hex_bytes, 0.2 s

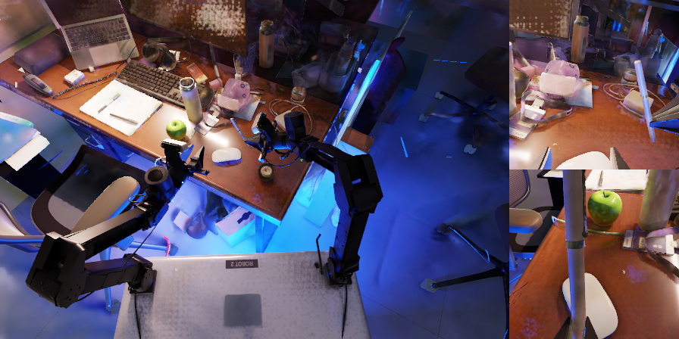R -22 752 598, -90 35 27, 30 2 95, 8. L -182 689 517, 40 5 92, 91 -17 -38, 38. Camera 886, 0 84 54, 100 0 0

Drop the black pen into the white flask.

86A7DD8907FF906802FFF8878BE9077478447DD9A2
